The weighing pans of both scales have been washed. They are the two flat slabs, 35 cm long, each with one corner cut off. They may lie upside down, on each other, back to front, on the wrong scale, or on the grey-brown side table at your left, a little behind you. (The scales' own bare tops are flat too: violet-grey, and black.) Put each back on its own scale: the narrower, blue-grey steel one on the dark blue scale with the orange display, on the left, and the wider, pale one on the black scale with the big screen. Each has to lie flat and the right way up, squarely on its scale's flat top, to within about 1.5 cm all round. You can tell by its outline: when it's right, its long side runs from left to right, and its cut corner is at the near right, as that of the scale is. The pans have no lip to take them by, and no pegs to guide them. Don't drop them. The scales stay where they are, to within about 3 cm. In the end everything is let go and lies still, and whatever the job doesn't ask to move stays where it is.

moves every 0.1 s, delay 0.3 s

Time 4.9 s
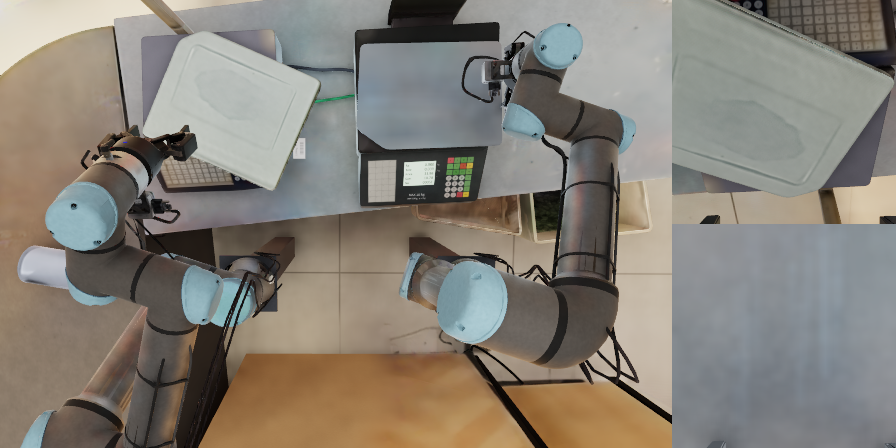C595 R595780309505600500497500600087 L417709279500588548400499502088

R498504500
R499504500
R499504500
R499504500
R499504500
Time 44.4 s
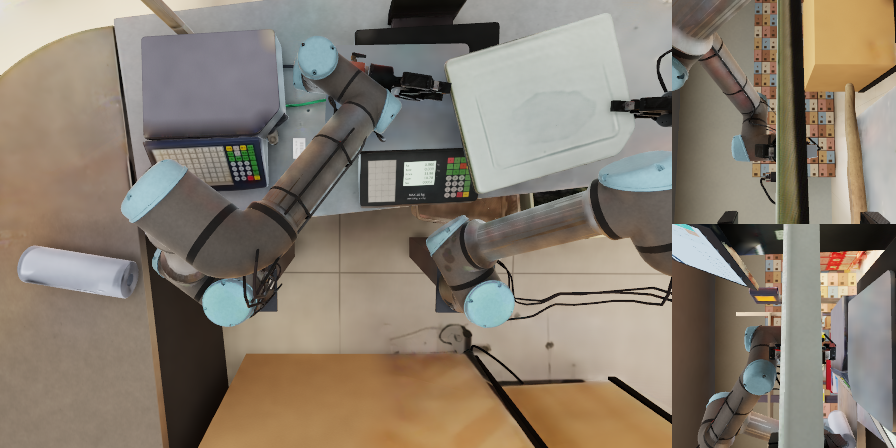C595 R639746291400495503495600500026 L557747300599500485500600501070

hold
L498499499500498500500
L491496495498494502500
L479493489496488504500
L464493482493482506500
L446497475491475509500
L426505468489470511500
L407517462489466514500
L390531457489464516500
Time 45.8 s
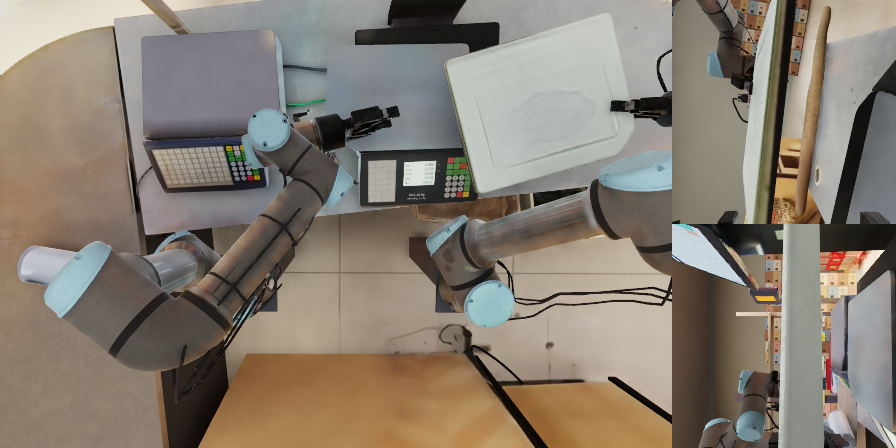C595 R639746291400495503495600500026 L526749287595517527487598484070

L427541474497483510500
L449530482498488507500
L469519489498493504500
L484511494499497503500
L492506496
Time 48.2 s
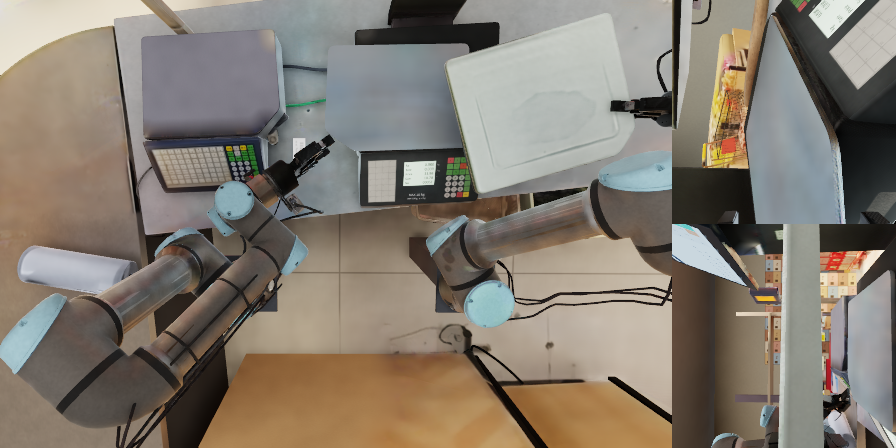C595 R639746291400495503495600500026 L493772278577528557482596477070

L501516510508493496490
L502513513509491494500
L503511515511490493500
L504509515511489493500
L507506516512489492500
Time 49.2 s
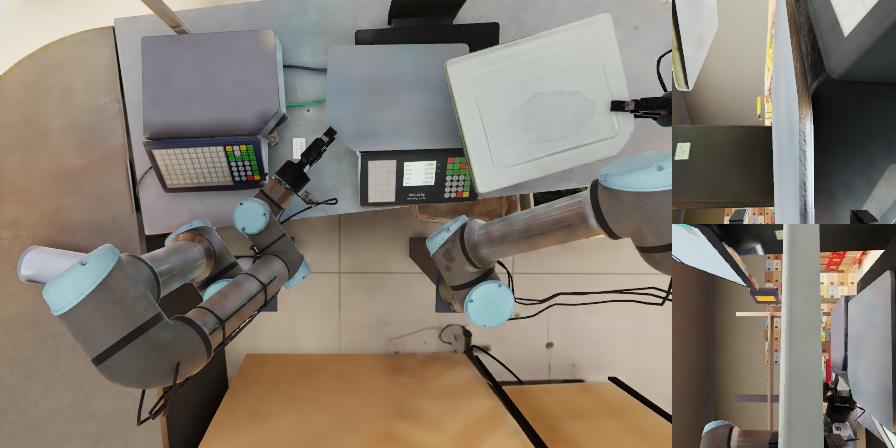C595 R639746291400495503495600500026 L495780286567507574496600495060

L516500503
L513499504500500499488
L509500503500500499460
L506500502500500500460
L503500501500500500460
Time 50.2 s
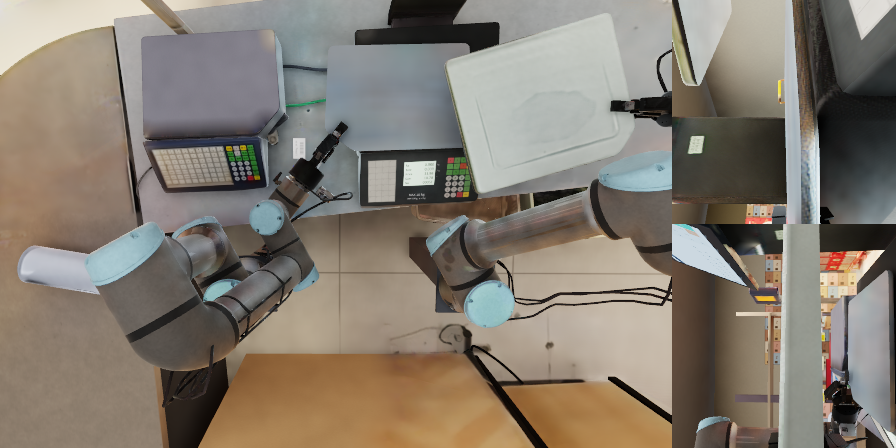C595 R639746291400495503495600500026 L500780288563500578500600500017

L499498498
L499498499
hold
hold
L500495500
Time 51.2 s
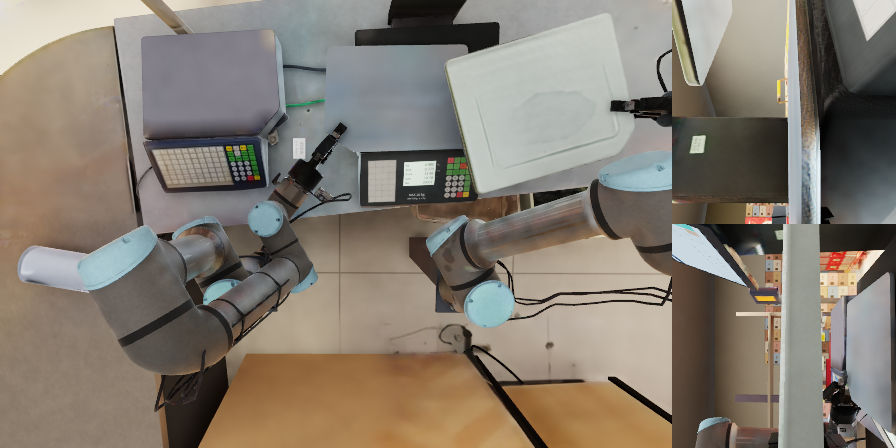C595 R639746291400495503495600500026 L500779288563501578499600500017

L501471500
L501479501
L501487501
L501493501
L501496501
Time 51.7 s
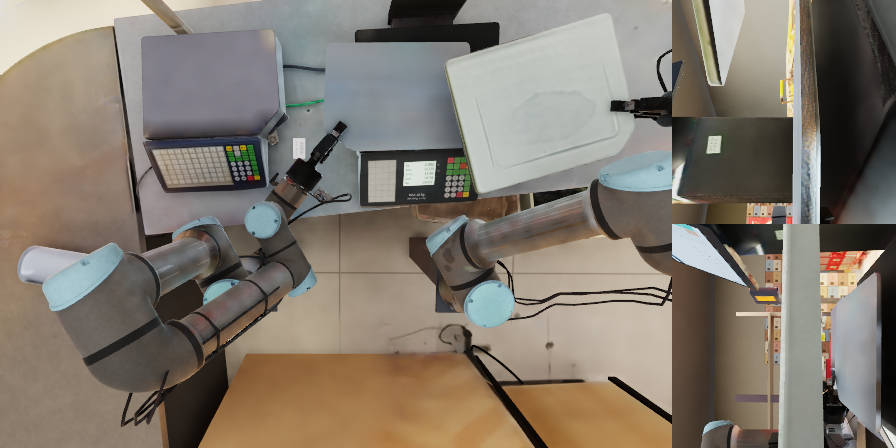C595 R639746291400495503495600500026 L500771288563501578499600500017

L501497501
L501498501
hold
hold
hold
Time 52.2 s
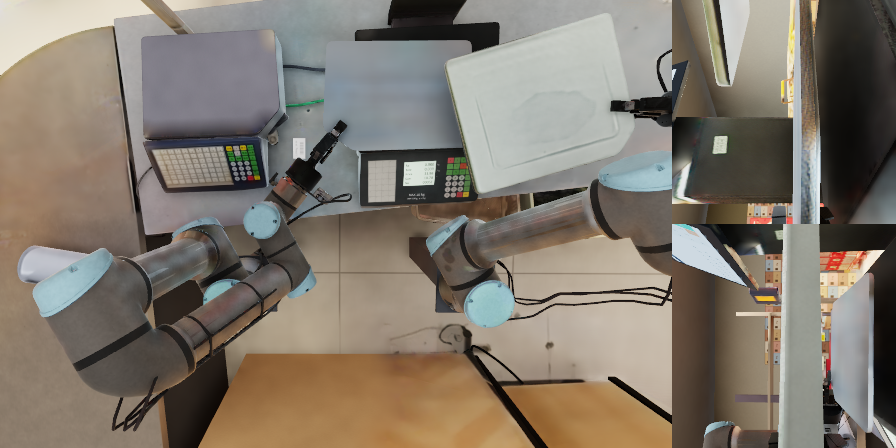C595 R639746291400495503495600500026 L500769288563501578499600500017

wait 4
L500500499
L502499499501499500490
L504498498501498501490
L506496497501496501490
L508494496502494501490
L509492494502492502490
L511490492502491502490
L511489489502490503490
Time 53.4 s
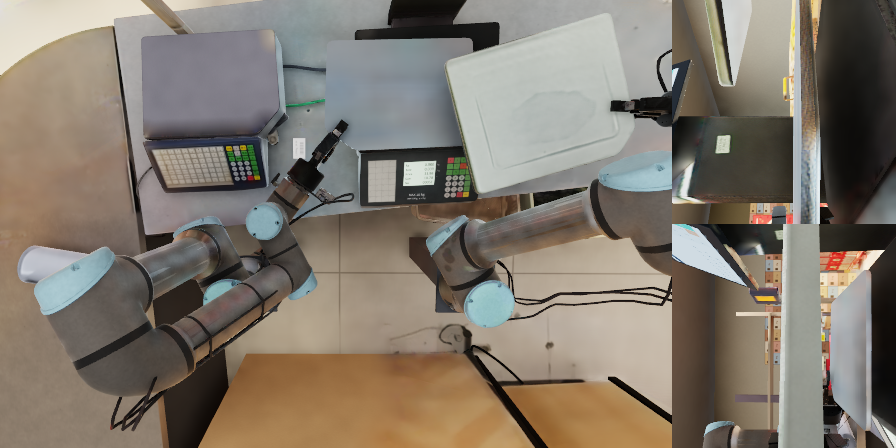C595 R639746291400495503495600500026 L501768288561500579499600501017

L510488486502488503490
L509487482502487503490
L507487479502486503490
L504487475502486503490
L501487472502486504490
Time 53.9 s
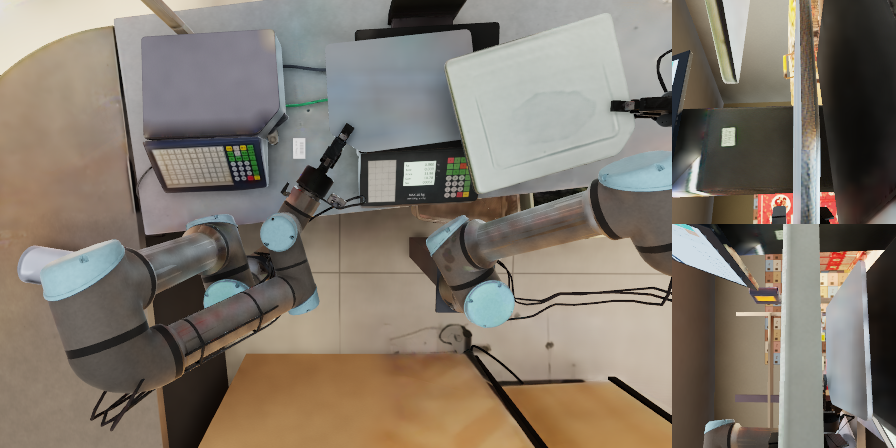C595 R639746291400495503495600500026 L504765285553500585497600502017

L497488468502486504490
L493489466501486504490
L490490464501486504490
L487491464500486505490
L485492464500487505490
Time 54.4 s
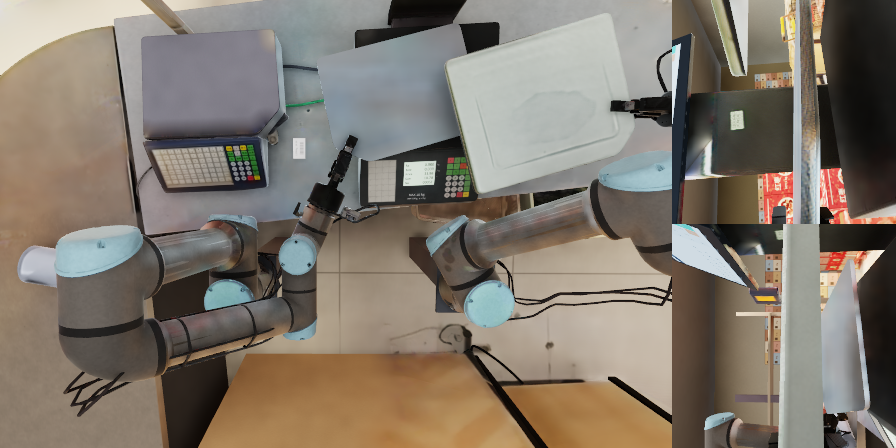C595 R639746291400495503495600500026 L505761278540499591493600504017

L483493465499487505490
L482494467499489504490
L483494470499490504490
L484495474500491503490
L486496479500493503490
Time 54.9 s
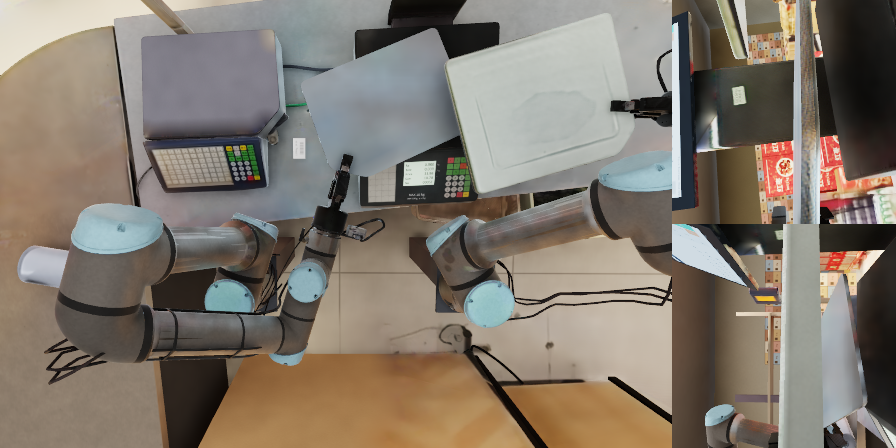C595 R639746291400495503495600500026 L502759268528500596488599503017

L490497485500495502490
L493498490500497501490
L496499495
L498499497
hold
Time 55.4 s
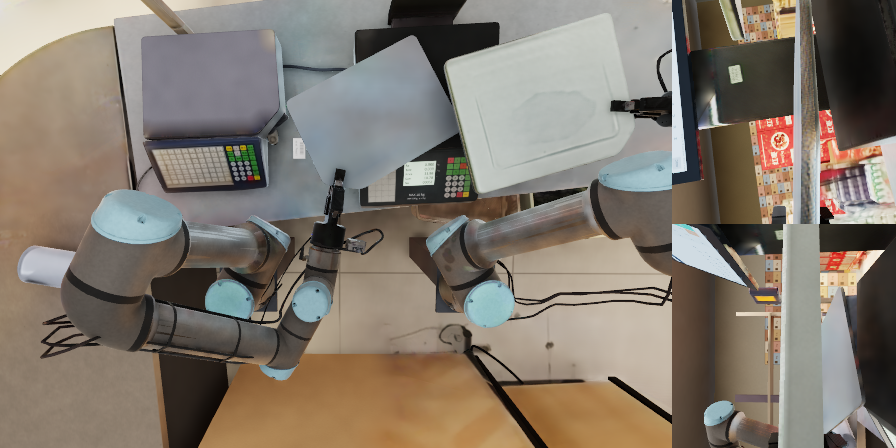C595 R639746291400495503495600500026 L497757260518502598485599501017

hold
hold
L499493501498499502490
L498487501495498502490
L496476502491495504490
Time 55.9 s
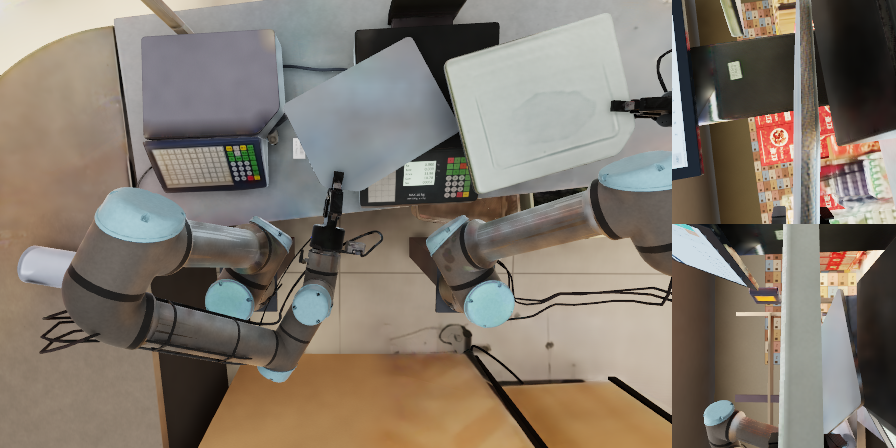C595 R639746291400495503495600500026 L496757259517502598484599501017

L494467503487493505490
L487452507482491508490
L479441511479490511490
L468432515476490513490
L458427518474491514490
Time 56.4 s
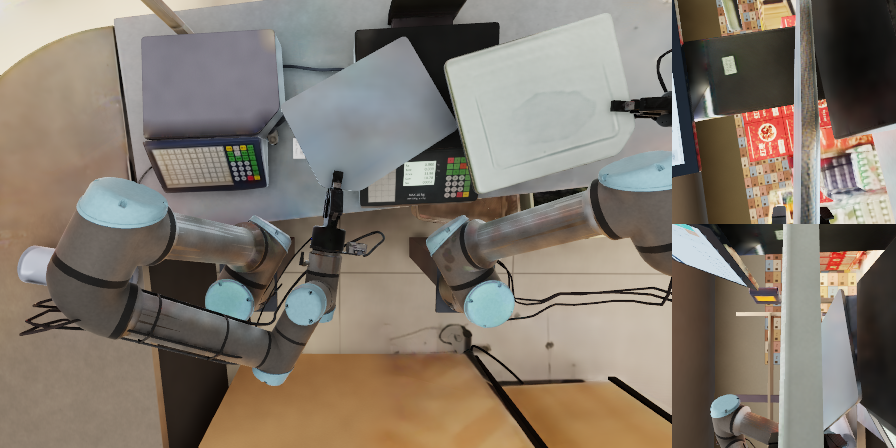C595 R639746291400495503495600500026 L496752259514509599481598494017

L465442514479493511490
L459442514479495511490
L455442514478497512490
L447438513476498513490
L441433512475500514490
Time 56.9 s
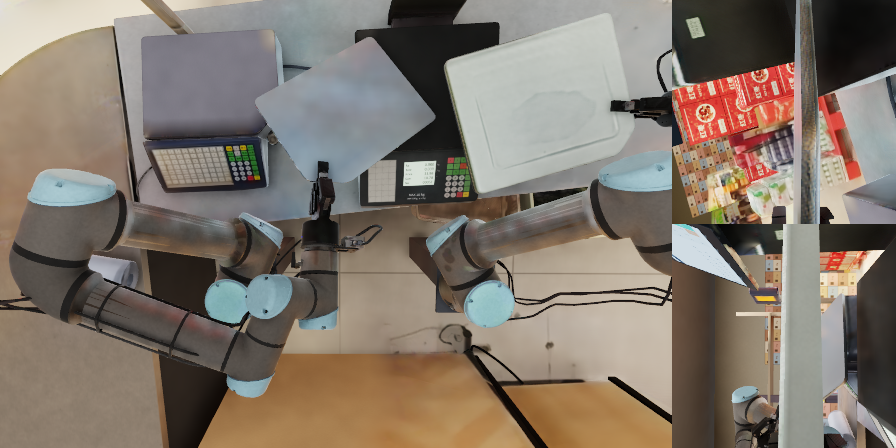C595 R639746291400495503495600500026 L487734263501533594471591469017

L453448509480501511490
L452446505480503511490
L451444503479505511490
L448438500477508512490
L445432497476510513490
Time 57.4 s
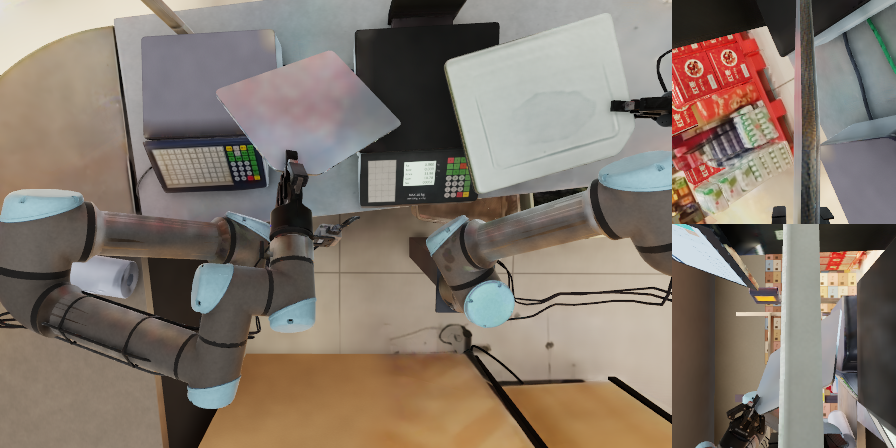C595 R639746291400495503495600500026 L472716266493554584460576448017

L449430495476514514490
L454430493477516515490
L463434494478519515490
L470438496480521515490
L479446500482522516490
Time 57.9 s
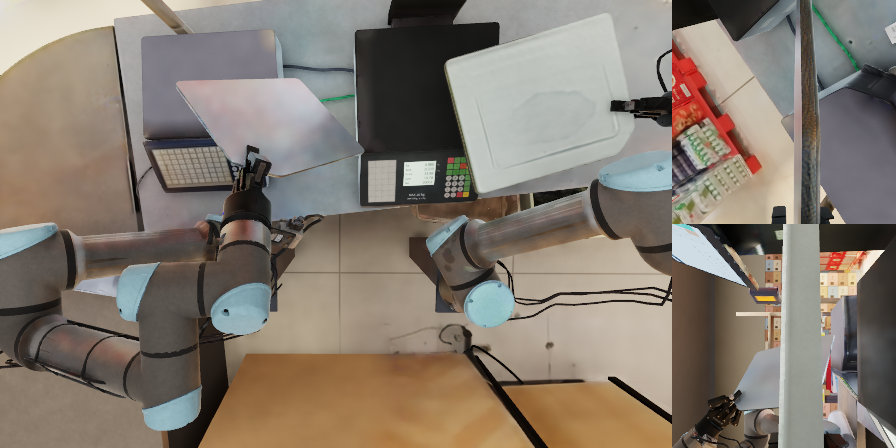C595 R639746291400495503495600500026 L457698266490571569447555436017

L485454503484523517490
L490464508486524518490
L493473512487524519490
L495483515488524520490
L496491517489524521490
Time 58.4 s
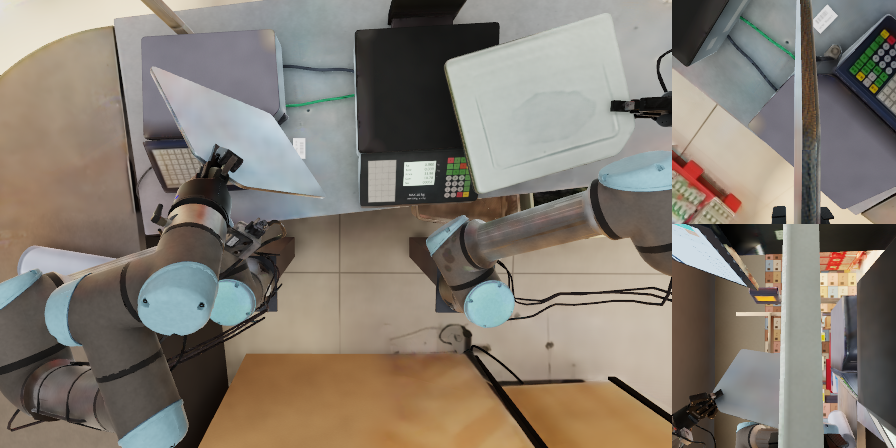C595 R639746291400495503495600500026 L448681264490583555426531440017

L495500517490523522490
L494506517491523523490
L492511516492522524490
L490514514493522524490
L491512511495516519490
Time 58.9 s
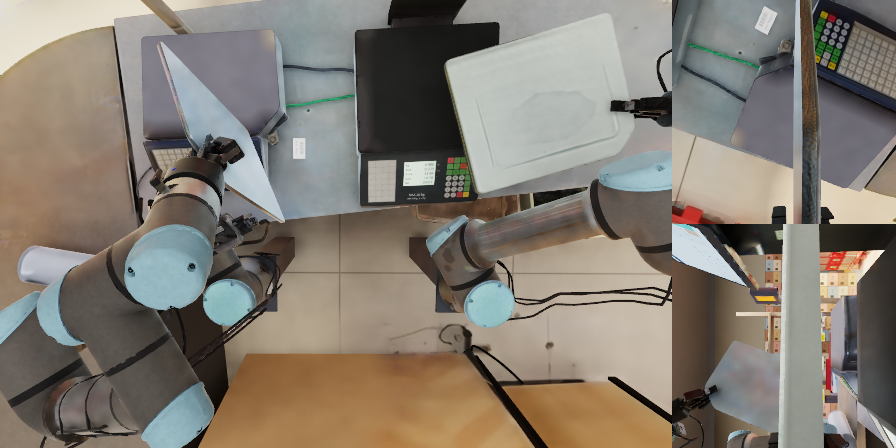C595 R639746291400495503495600500026 L446676268485587547409506459017

L490514510496516519490
L490516509497516519490
L491513507498513516490
L490515507498514518490
L490515506498515518490
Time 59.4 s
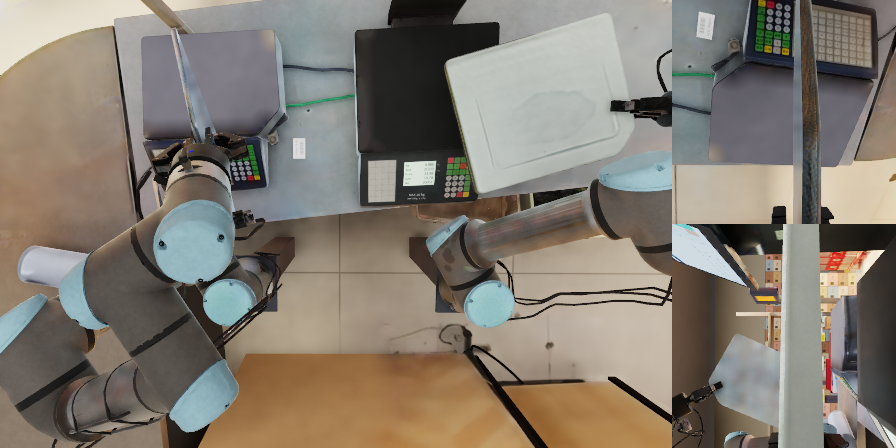C595 R639746291400495503495600500026 L444679272475586545404483479017

L491513505499513516490
L490513505499514517490
L491513505500513516490
L491513505500513516490
L493510504500510513490
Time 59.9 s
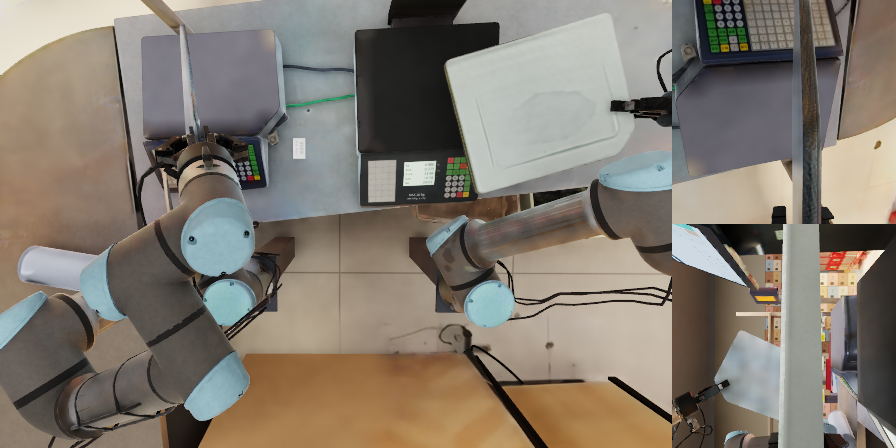C595 R639746291400495503495600500026 L441684273467582547406465494017

L493510504501510512490
L493509504501510512490
L494509504501510512490
L494509504501510512490
L495507503501508510490
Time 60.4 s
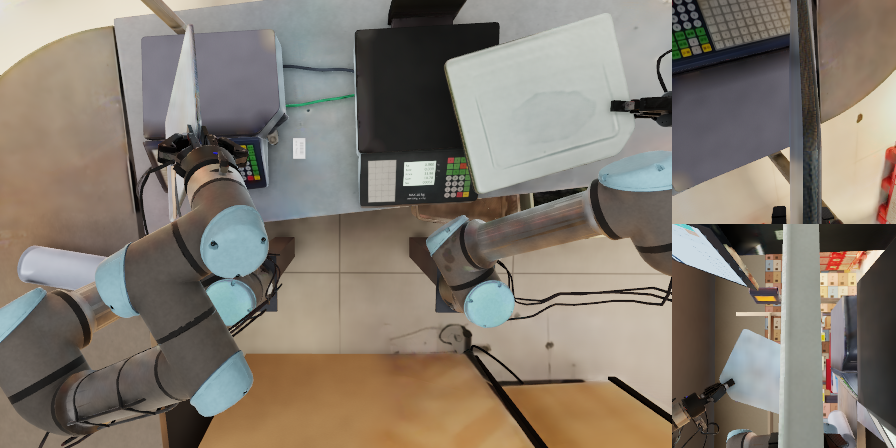C595 R639746291400495503495600500026 L439687274461577551412452506017

L496506503502508509490
L496506504502508509490
L497506504502508508490
L497506504502507508490
L497505504502507508490
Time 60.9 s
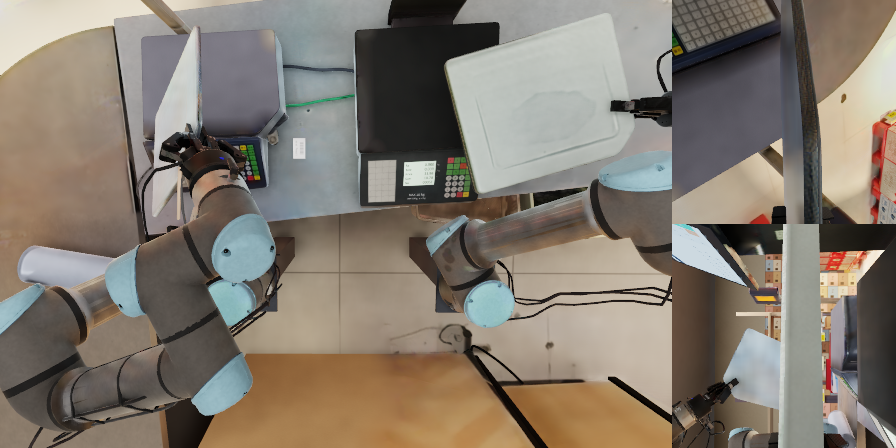C595 R639746291400495503495600500026 L437690275458572555419443513017

L497505503502506507490
L498504503501506506490
L498504503501505506490
L499503503501505506490
L499503503502505505490
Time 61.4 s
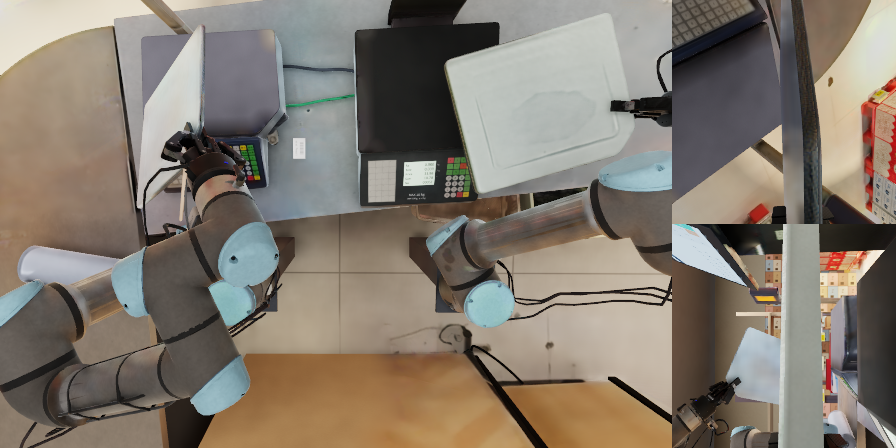C595 R639746291400495503495600500026 L436692275457568560425436518017

L499503503502505505490
L499503503502505505490
L499503503502505505490
L499503503502505505490
L499503503502505505490
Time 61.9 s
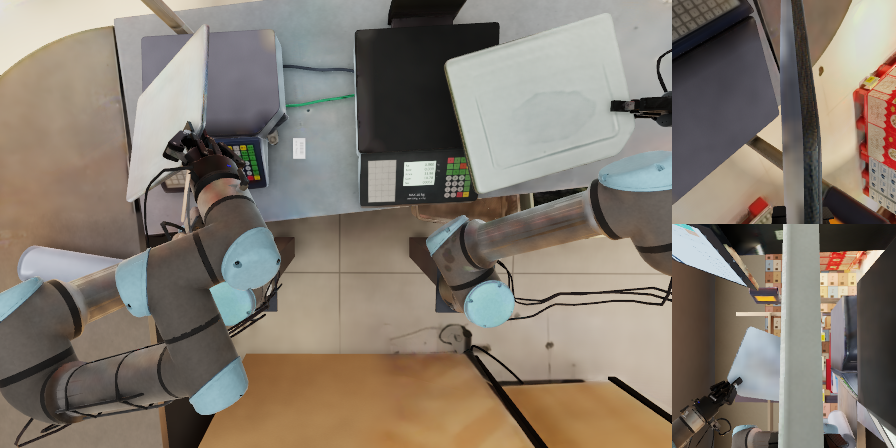C595 R639746291400495503495600500026 L436693276456565563430432521017

L499504503502505505490
L499504504502504505490
L499503503501503504490
L499502503501502503490
L500501502
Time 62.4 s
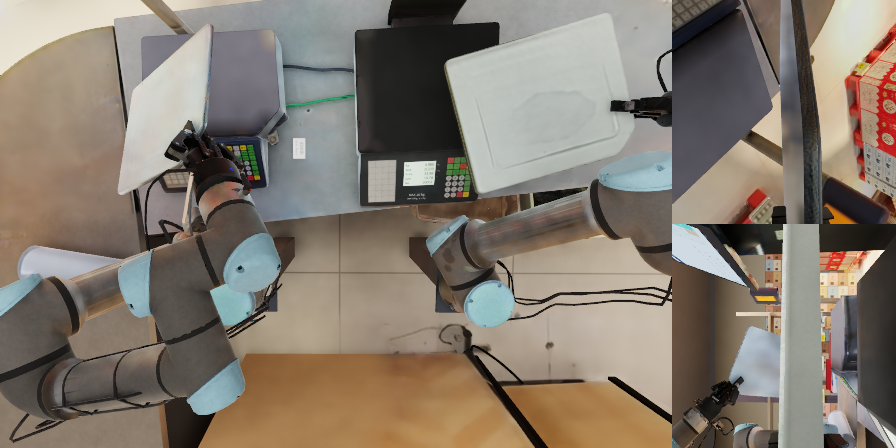C595 R639746291400495503495600500026 L436694276457561566434428524017

hold
hold
hold
hold
hold
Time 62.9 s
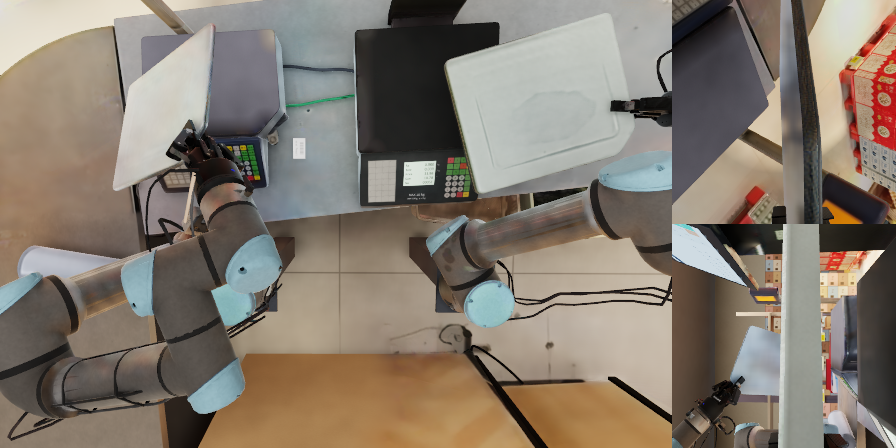C595 R639746291400495503495600500026 L435694277456560567437427524017

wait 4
L505504502500500501490
L518517507501498505490
L536536515502496511490
L554561522504494518490
L568587527506493525490
L572611528509494531490
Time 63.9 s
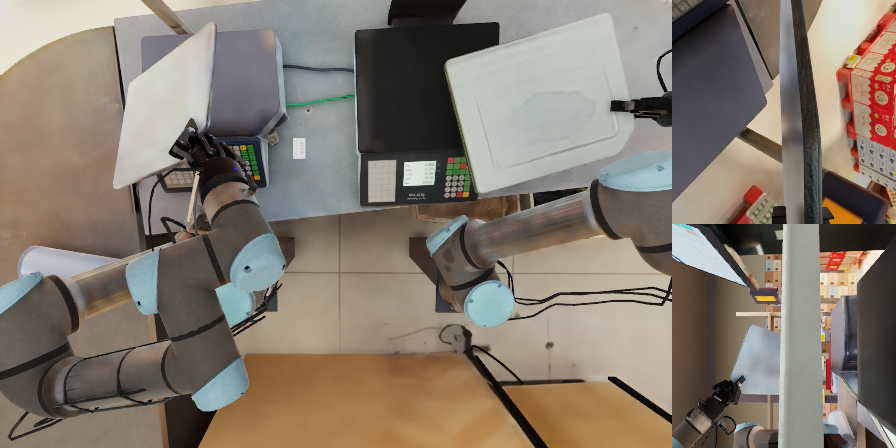C595 R639746291400495503495600500026 L437696278455559568438425524017

L555593521508496525490
L547605518510498528490
L536613514511500529490
L526623511512502531490
L516598507509503525490
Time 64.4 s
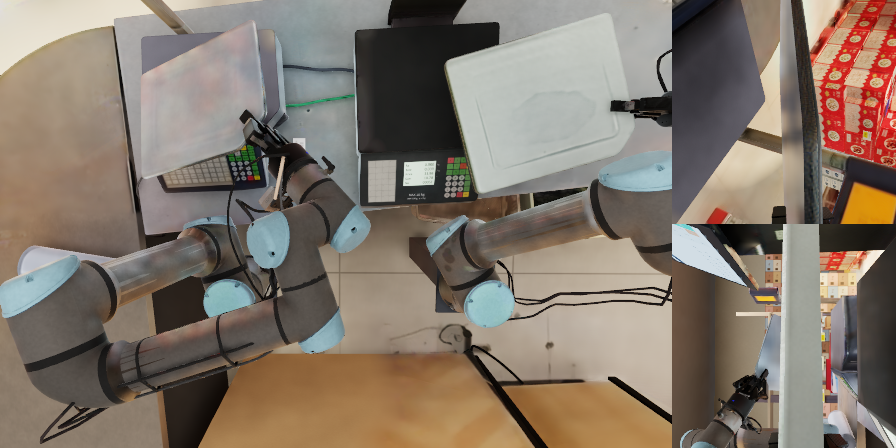C595 R639746291400495503495600500026 L455720285439541567457411515017

L505594503509505524490
L496584500508506522490
L491575499507507520490
L490559498506506517490
L491540498504504511490
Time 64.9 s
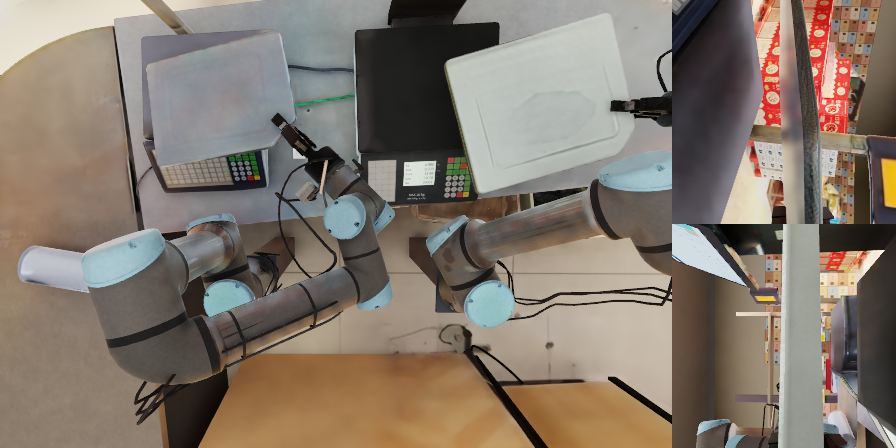C595 R639746291400495503495600500026 L463752289432515571484402506017

L494523499502502507490
L496512499501501504490
L498505499
L499502499
hold
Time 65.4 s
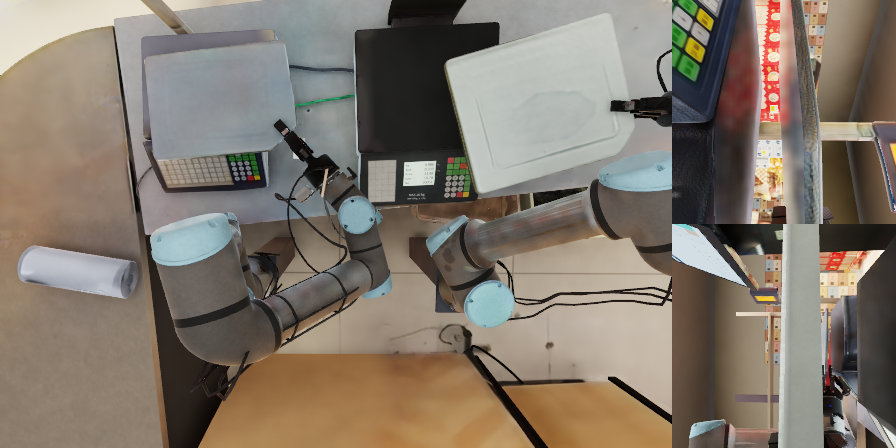C595 R639746291400495503495600500026 L461768289434501575499400501017

hold
hold
hold
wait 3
L500505504500501499490
L500509507500503499490
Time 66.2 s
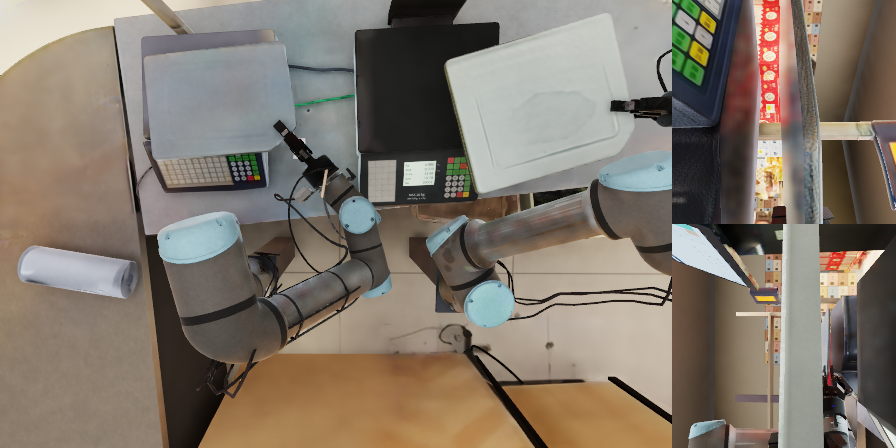C595 R639746291400495503495600500026 L461769288434500576501400500017

L500513510500504499490
L499516511500504500490
L499517509500503500490
L499516507
L499515504
L499515503
L500514502
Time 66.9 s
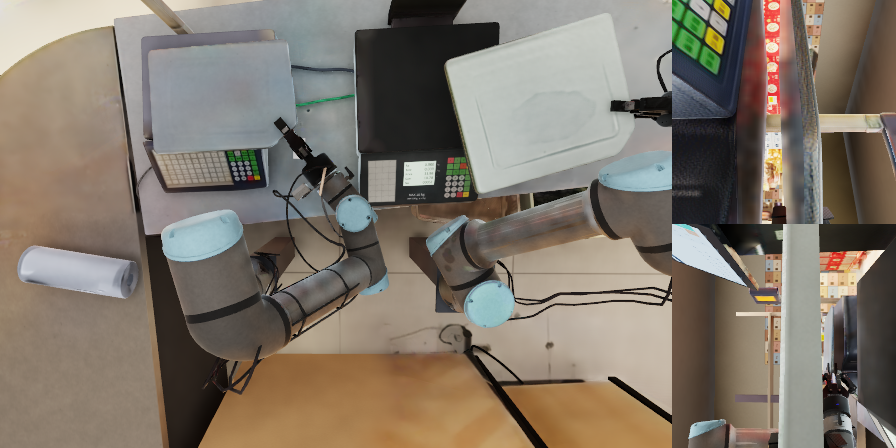C595 R639746291400495503495600500026 L461773291437500578500400500017

L500514501
L500511501500500500524
L500507501500500500524
L499505501500500500524
L499503501500500500524
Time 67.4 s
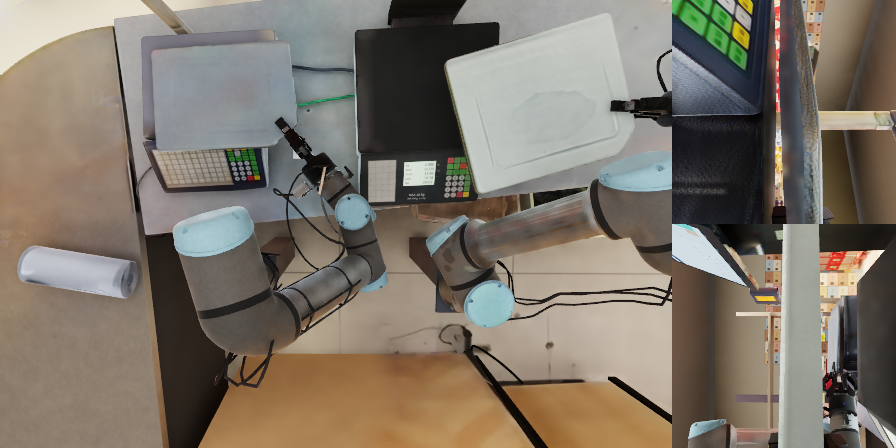C595 R639746291400495503495600500026 L461777291437500578500400500017

L499502501500500500519
L500501500
hold
hold
hold
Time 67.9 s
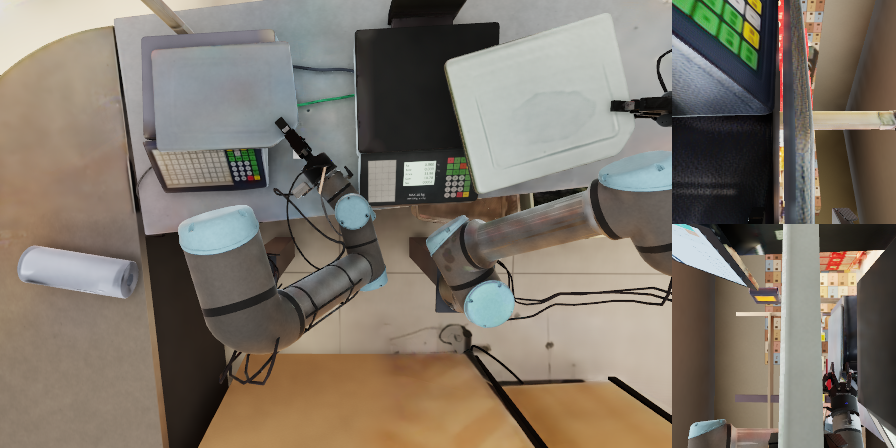C595 R639746291400495503495600500026 L461779291437500578501400500041

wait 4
L500501494501501501500
L500502489502501502500
L499503484503501502500
L499504480504501503500
L499505478504501503500
L499505477504501503500
L499505477504501503500
L499505477505501503500
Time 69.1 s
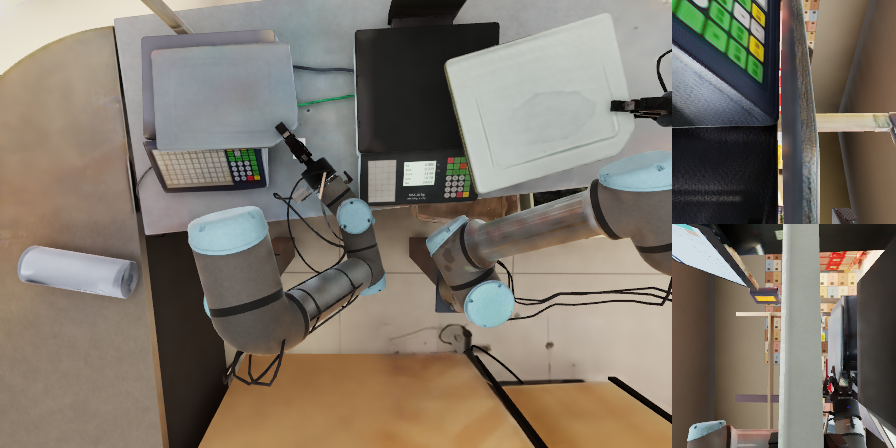C595 R639746291400495503495600500026 L460779288438497578502400498041

L499505477505501503500
L498507478505501503500
L496508478505502504500
L495509479505502504500
L496507484504501503460
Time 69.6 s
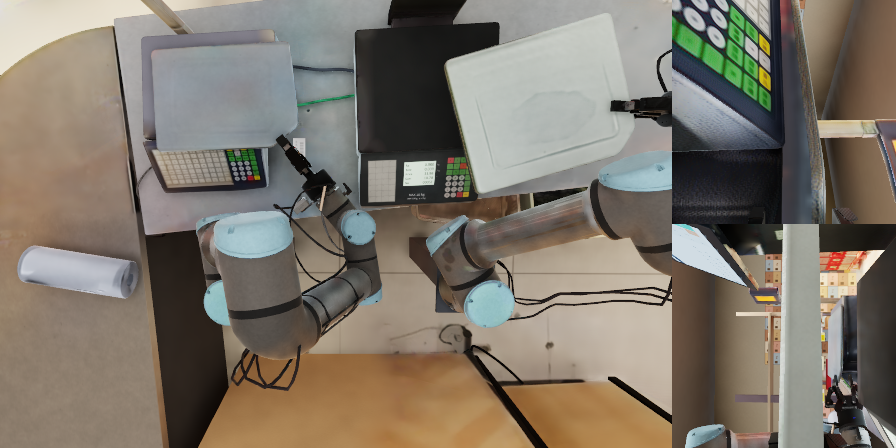C595 R639746291400495503495600500026 L460781281439492579505400494041

L497505490502501502460
L498503494501500501460
L499501497
L500501499500500500472
L500500500500500500488
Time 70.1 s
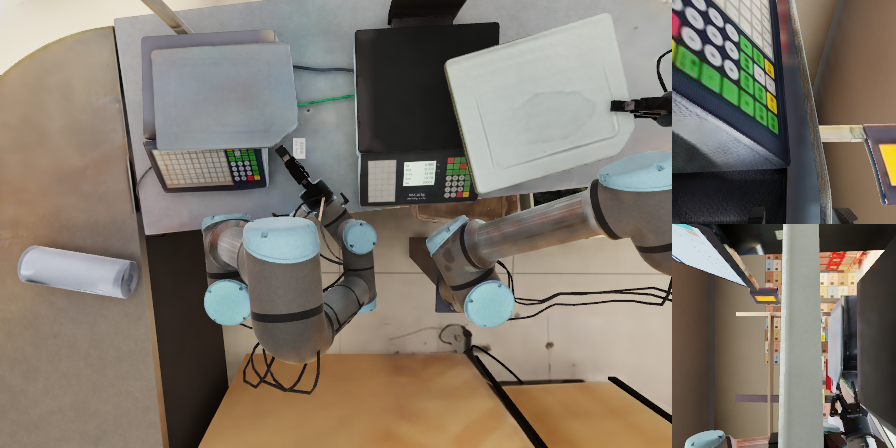C595 R639746291400495503495600500026 L459783276440486579509401489035

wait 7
L496499503
L493498507
L489496510
L487495513
L486493514
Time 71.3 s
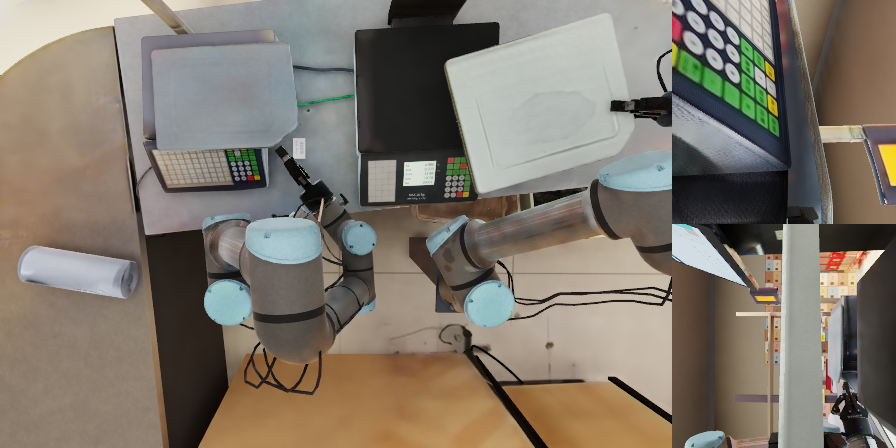C595 R639746291400495503495600500026 L459783276441486579509401489001

L486493514
L485492514
L485492514
L485492514
L485492514
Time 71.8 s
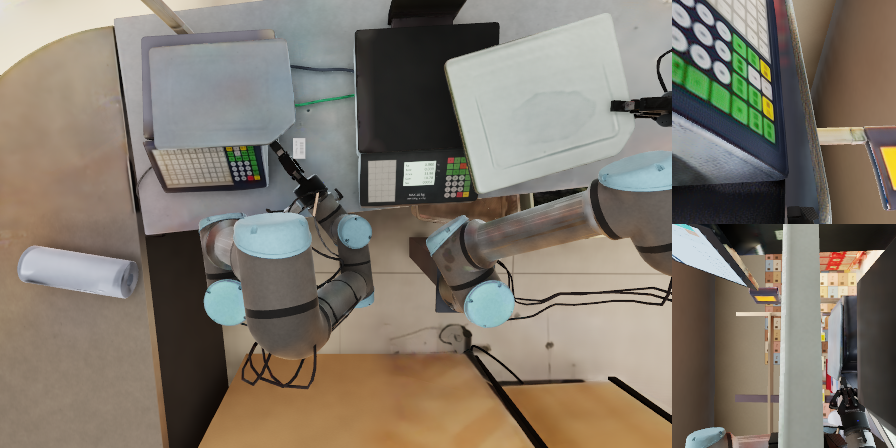C595 R639746291400495503495600500026 L455782279441486579509401489001

L485492514
L485492514
L488494511
L490495509
L492495507
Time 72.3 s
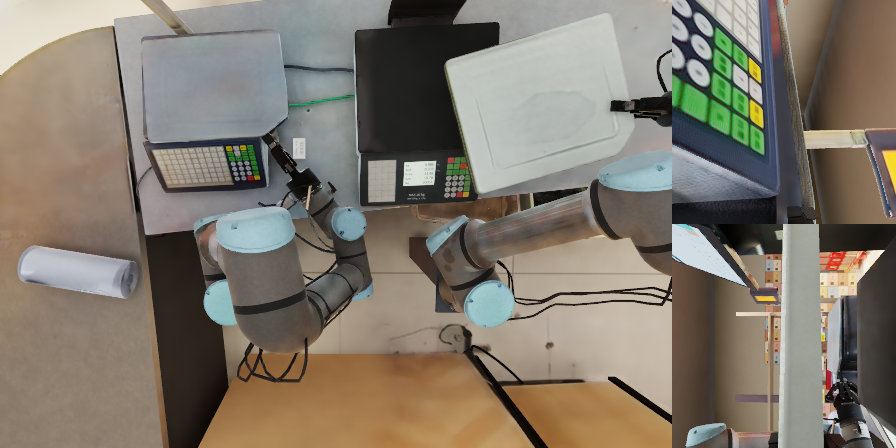C595 R639746291400495503495600500026 L451780284441486579509401489001

L494496505
L496496503
L501491499498500498500
L505486495495500496500
L509478491492500493500
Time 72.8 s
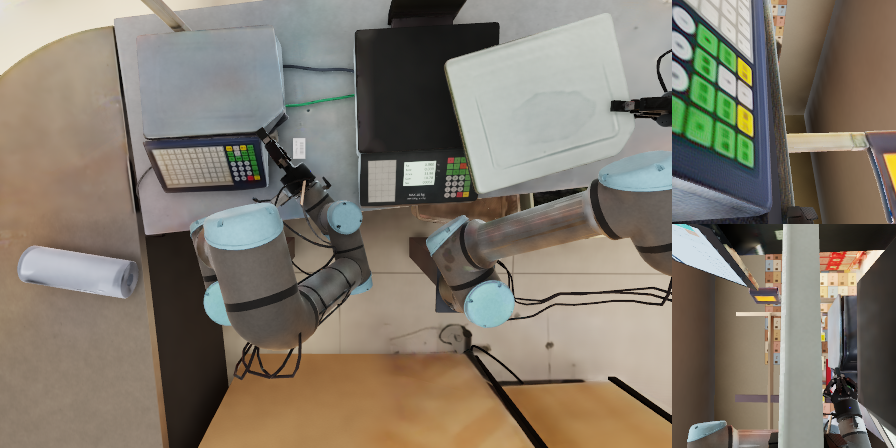C595 R639746291400495503495600500026 L448778286441486579509401489001

L513471487489500491500
L511476489490500492500
L508483491493500494500
L505490495496500497500
L502495497
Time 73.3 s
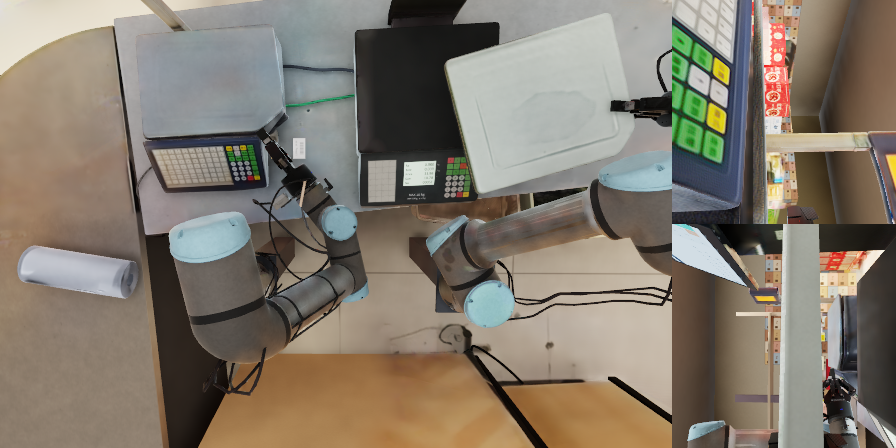C595 R639746291400495503495600500026 L450773285440493580504400495001

L501498498
hold
hold
hold
hold
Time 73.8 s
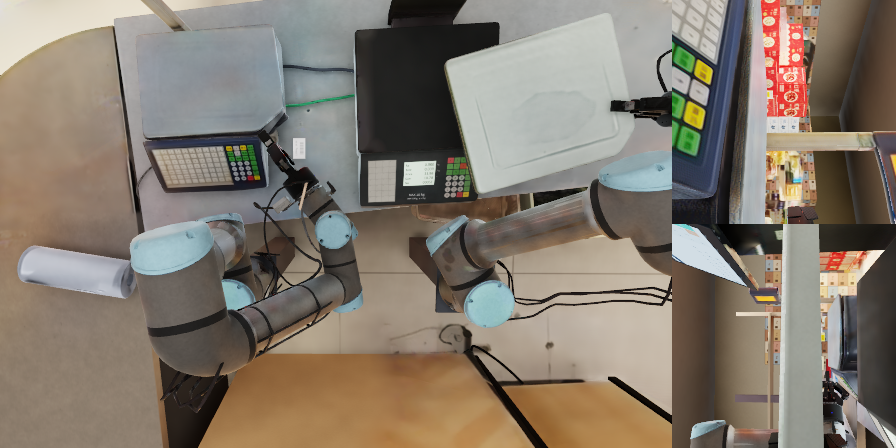C595 R639746291400495503495600500026 L451770283440499580501400500001

L503489497494500495540
L507477493489500491540
L510467490484499488540
L513460487481499485540
L514456486479499484540
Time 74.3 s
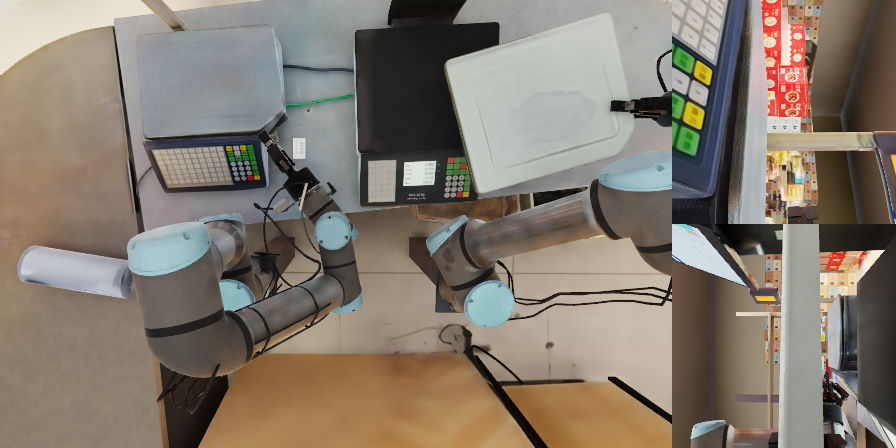C595 R639746291400495503495600500026 L451769283440501580500400501001

L515454486478499483540
L515452485478499483540
L515452485478499483540
L511463489483499487538
L507474492489499491524
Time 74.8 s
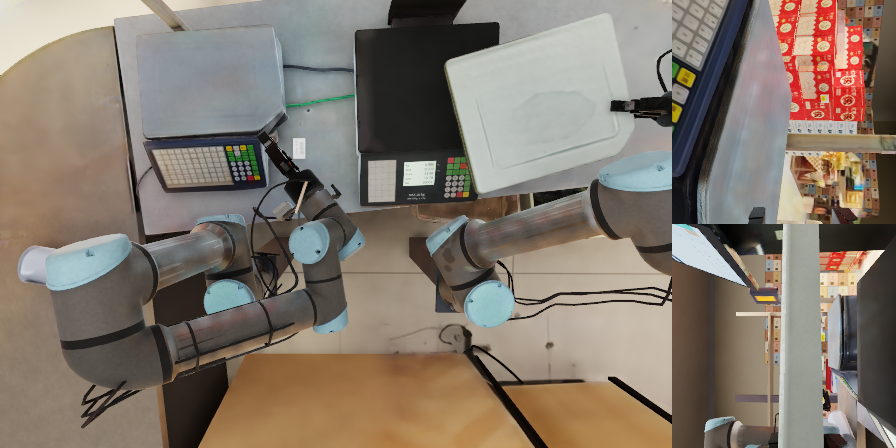C595 R639746291400495503495600500026 L455757279440525576485403520045

L504485496494500495510
L502492498497500497507
L501496500
L500498500
hold
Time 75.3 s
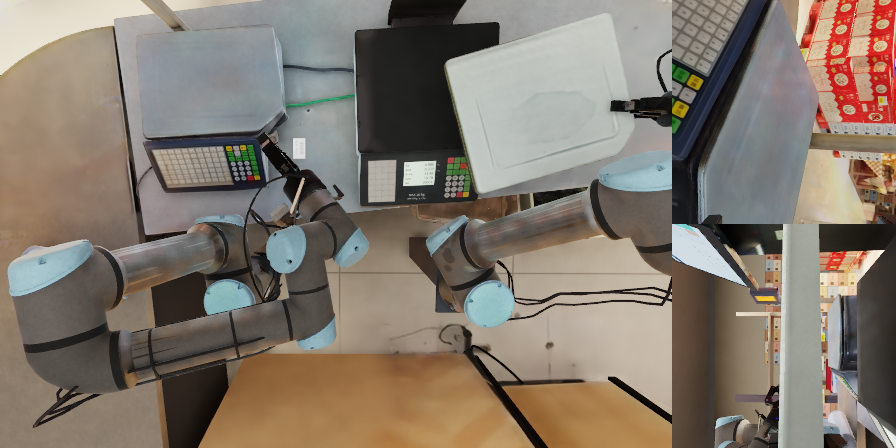C595 R639746291400495503495600500026 L458748276444544570473410535087

hold
hold
hold
hold
L502504505501499501481
